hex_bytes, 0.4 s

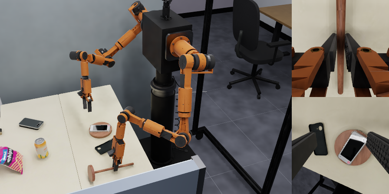R -350 1136 1523, 3 93 -37, -50 33 80, 70. L -167 1287 1203, -16 98 -8, -43 0 90, 11. Base. Camera 1319, 0 56 83, 100 0 0

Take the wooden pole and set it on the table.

8008008008008008000037EB80B82A7F87FD802A52800800800
